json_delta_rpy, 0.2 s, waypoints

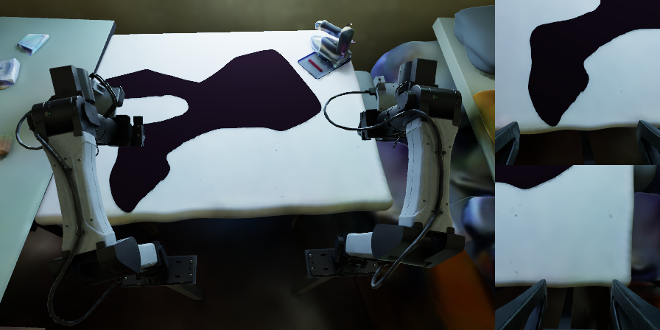R 271 -314 305, 43 0 -90, 1 -100 1, 54. L 271 310 322, 48 -1 -88, -2 -100 0, 98. Camera -148 29 908, 48 -3 -88, -5 -100 1

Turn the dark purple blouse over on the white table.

{"right": {"position": {"x": 31.4, "y": 14.8, "z": -25.0}, "rotation": {"roll": -3.9, "pitch": 1.1, "yaw": 13.9}, "grip": 0.47}}
